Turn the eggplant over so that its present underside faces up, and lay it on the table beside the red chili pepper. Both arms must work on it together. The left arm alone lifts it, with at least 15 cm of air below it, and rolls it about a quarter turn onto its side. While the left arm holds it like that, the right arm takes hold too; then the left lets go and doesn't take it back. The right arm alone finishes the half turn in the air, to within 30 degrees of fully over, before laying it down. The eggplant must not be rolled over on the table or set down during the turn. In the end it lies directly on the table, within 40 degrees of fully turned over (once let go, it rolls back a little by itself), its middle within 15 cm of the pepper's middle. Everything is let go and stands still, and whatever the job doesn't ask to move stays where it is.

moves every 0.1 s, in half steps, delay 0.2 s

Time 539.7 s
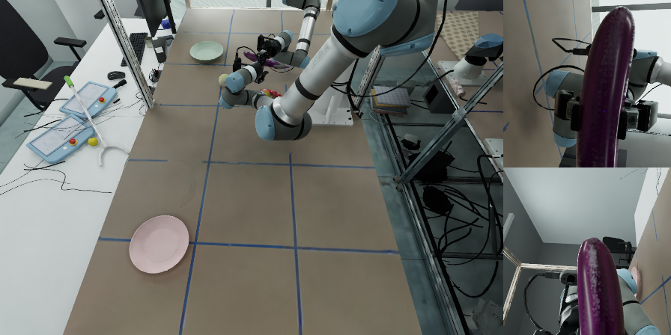C556 R502694545447493415492600496034 L516693543551523583507403522086

R518526523517502489490 L473502456
R515522519515502491490 L477502462
R516524521519502488490 L477502462
R516526523521502486490 L477502464
R518530527525502484490 L475502462
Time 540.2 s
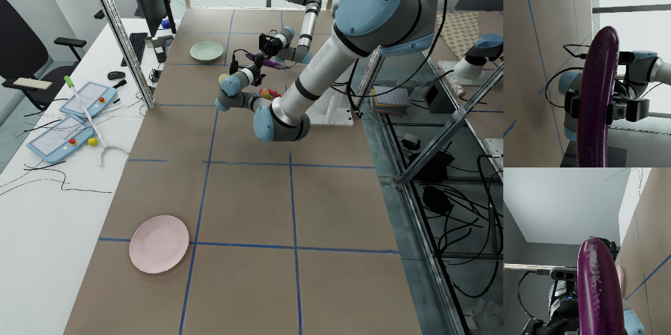C556 R505697549447502415497600504034 L513693537551523583507403522088

R520532529529502482490 L475502462
R522534528531502480490 L475502460
R522534530531502480490 L475502460
R520536531531502480490 L479502465
R520536531531504480490 L482502471
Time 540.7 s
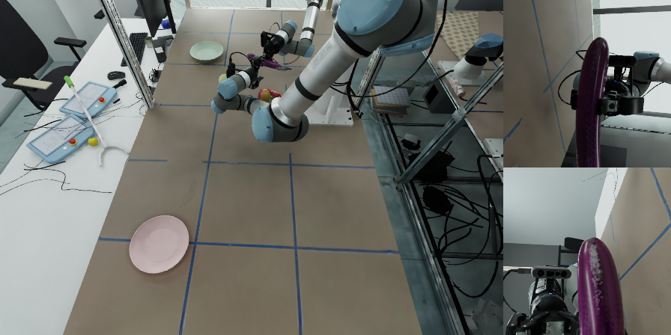C556 R507701553447518417506598517034 L509693532551523583507403522088

R520536531531504480490 L486502477
R522536530531504480490 L489502483
R522536530531502480490 L491502487
R522536530531502480490 L491502489
R522538530530502478490 L491502489
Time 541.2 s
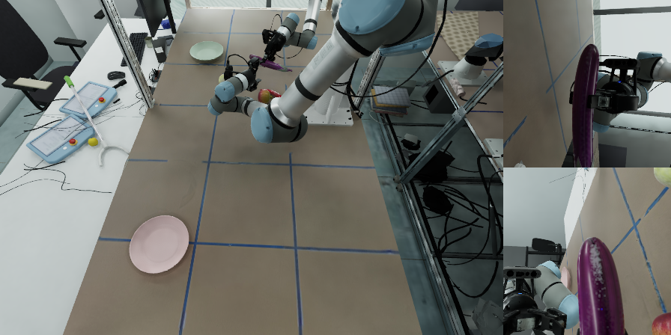C556 R510707558448536423516593533034 L507693528551523583507403522088

R520538531532502477490 L493502488
R518538531530504478490 L493502490
R518538531533504479490 L493500490
R518538531531504480490 L493502490
R518538531531504480490 L493502490
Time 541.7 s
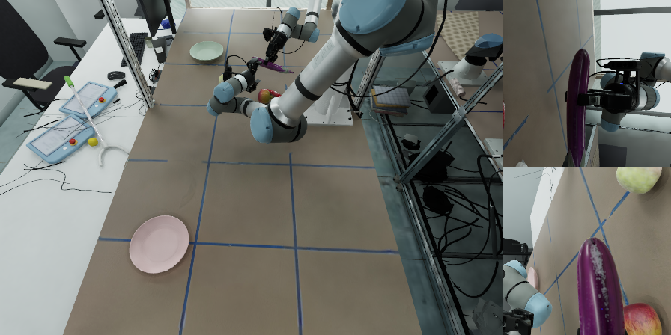C556 R513713562452554430527584547034 L506693526551523583507403522088

R518538531530504478490 L493502490
R518538529530502478490 L493502490
R518538529530502478490 L493502490
R518538529530502478490 L493502490
R518540529530504478490 L493502490
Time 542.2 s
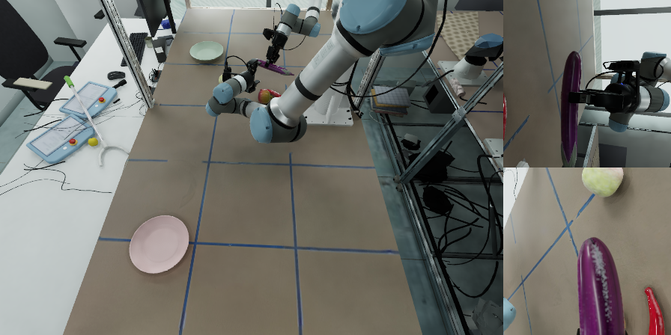C556 R516718566458569441536572559034 L506694525551523583507403522088

R518538527530504478490 L493500490
R516538525530504478490 L493500488
R516540525530504478490 L493500488
R516540523530502478490 L493502488
R516540523530502478490 L493502490
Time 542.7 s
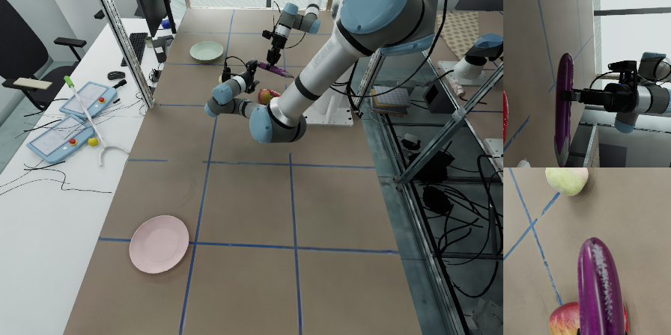C556 R519725571466582454545557569034 L505693524551523583507403522088

R516540523530502478490 L493502490
R516540521530504478490 L493502490
R513540519530504478490 L495502492
R511540517528504478490 L496502494
R511538515527502480490 L498502496
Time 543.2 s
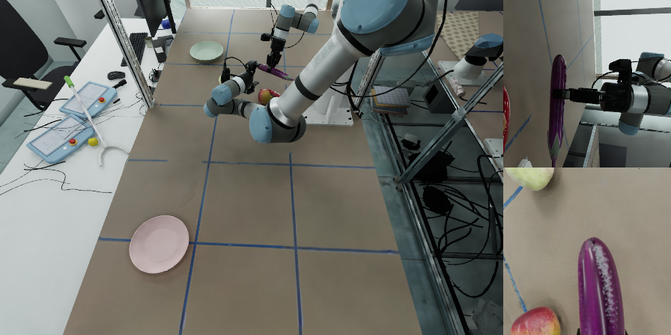C556 R521731574476592468551540576034 L504693523551523583507403522088

R509534515525502482490 L498502496
R509532513525502482490
R507528512525502482490
R507528510525502480490
R507524508523502482490
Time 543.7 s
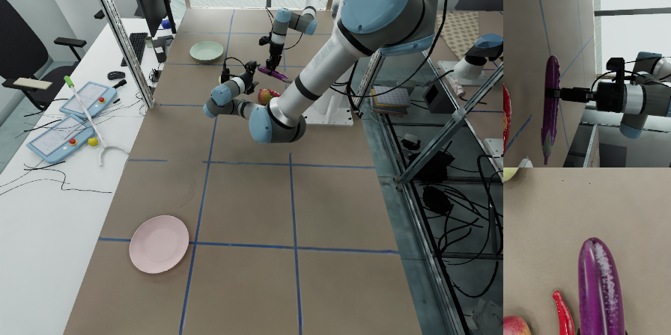C556 R523736577485597482556524580034 L504694522551523583507403522088

R505522508521502484490
R504520506519502485490
R504518506517502487490
R504516506515502487490
R502514504513502489490
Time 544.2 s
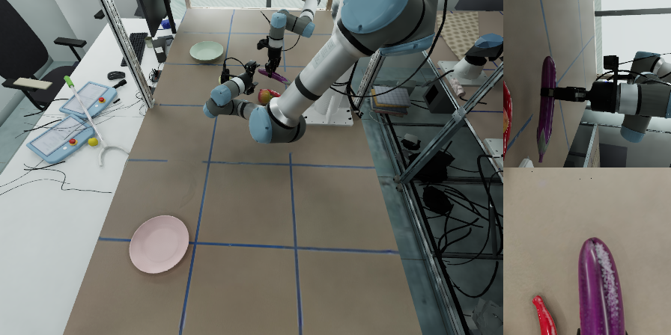C556 R523740578494600493558509581034 L504694522551523583507403523088

R502512504510502493490
R500512502506500496490
R500510502
R500510500
R500510500
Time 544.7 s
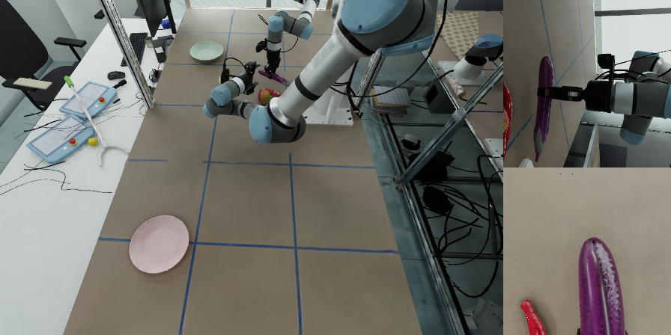C556 R524742579499600499559502581034 L504694522551523583507403523088

R500510500
R500508500
R502508500
R502508500
R502508500
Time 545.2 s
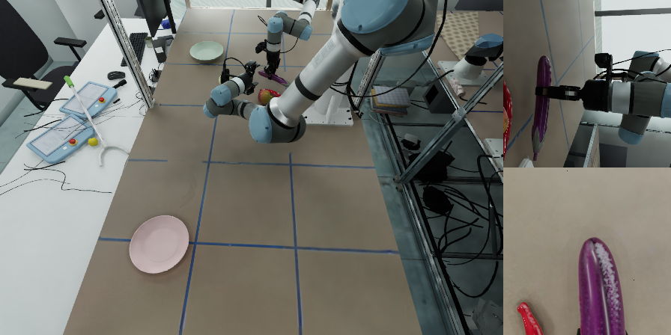C556 R524744579499600499559501581034 L504694522551523583507403523088

R502508500
R502508500
R502510500
R502510500
R502510500
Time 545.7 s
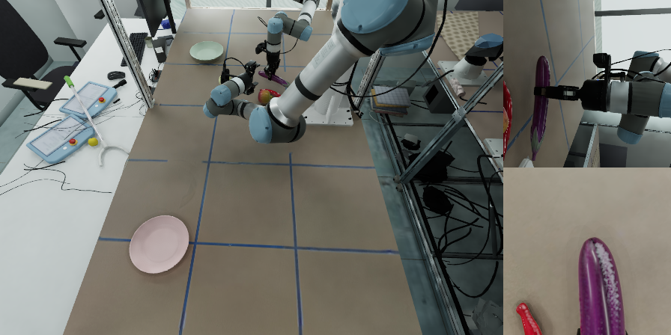C556 R524745579499600499559501581034 L504694522551523583507403523088

R502508500
R502506500
hold
hold
hold
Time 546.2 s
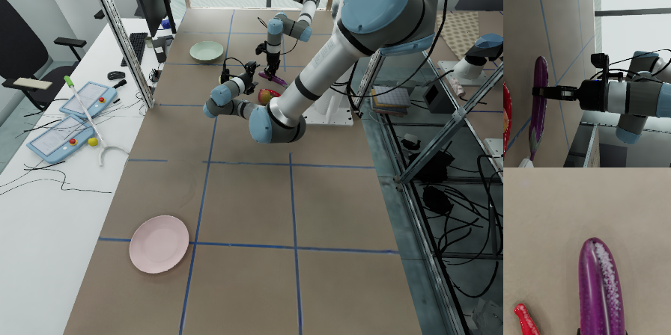C556 R524746579499600499559501581034 L504694522551523583507403522088

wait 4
R498510500
R498522500
R498534500
R500530500
R500526498
R500520498
R500516498
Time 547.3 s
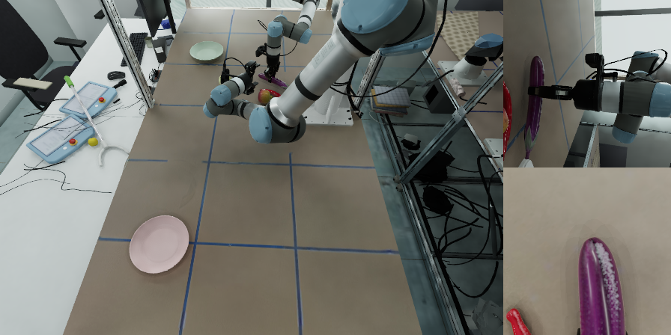C556 R524749579499600500559501581034 L504694522551523583507403522088

R500514498
R500512498
R500510498
R500508498500500500518
R500504498500500500518
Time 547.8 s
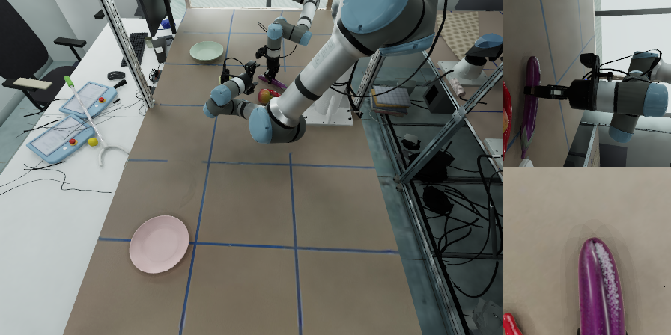C556 R524752579499600500559501581034 L504694522551523583507403522088

R500502498500500500518
R500500498500500500518
R500500498500500500515
hold
hold
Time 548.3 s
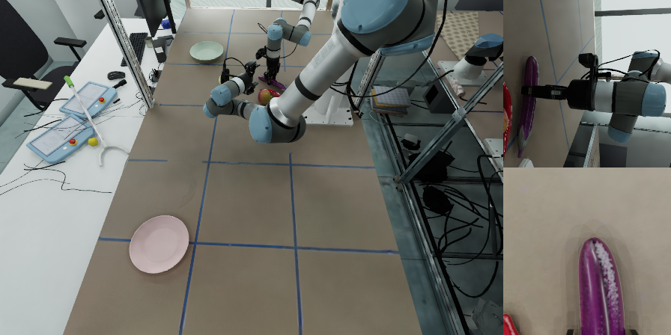C556 R524753579499600500559501581052 L504694522551523583507403522088

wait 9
R500488500
R500476500
R500464500
R498454500
R498450500
R500448500
R500448500
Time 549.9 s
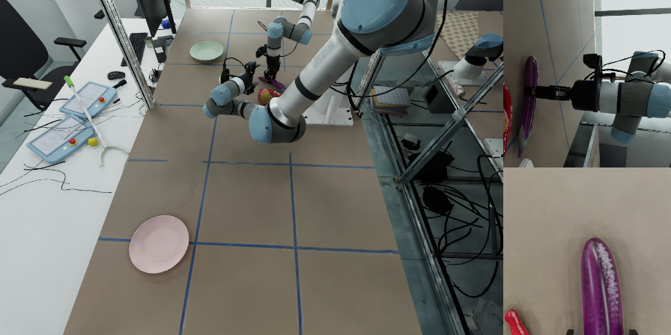C556 R524749579499600500559501581052 L504694522551523583507403522088

R500450500
R500450500
R500450500
R500450500
R500450500
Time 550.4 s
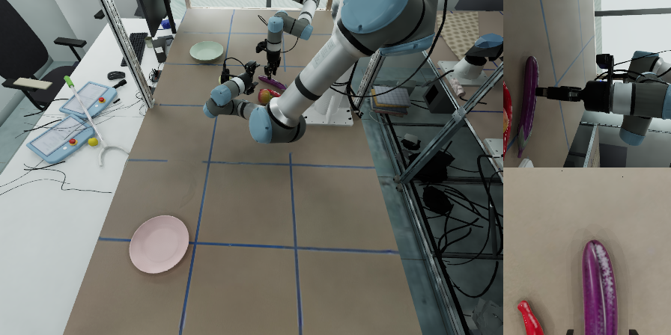C556 R524742579499600500559500581052 L504694522551523583507403522088

R498460498
R498472498
R498482498
R500490498
R500494498
